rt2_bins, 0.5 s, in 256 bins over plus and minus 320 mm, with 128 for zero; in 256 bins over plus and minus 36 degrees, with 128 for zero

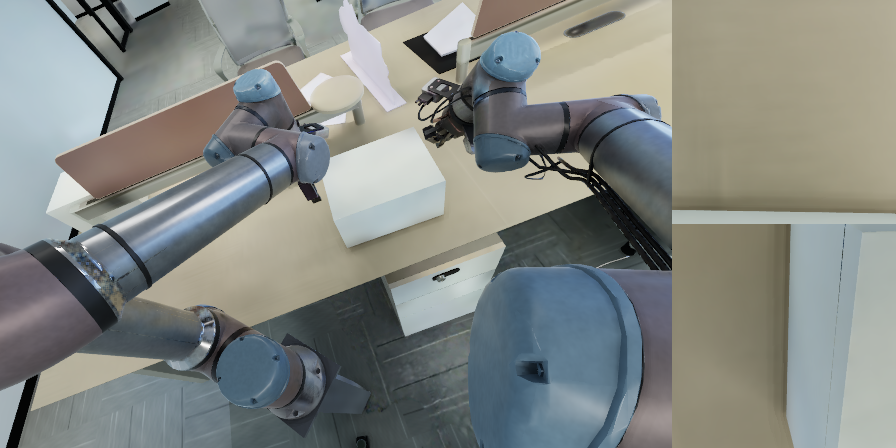R 645 191 436, 24 43 -87, -67 72 17, 0. L 419 437 423, 4 -3 -100, 72 69 0, 87. Camera 88 -1 1012, 35 45 -82, 49 -84 -25

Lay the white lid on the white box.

0 125 124 136 129 129 128 137 125 131 137 128 128 128 0
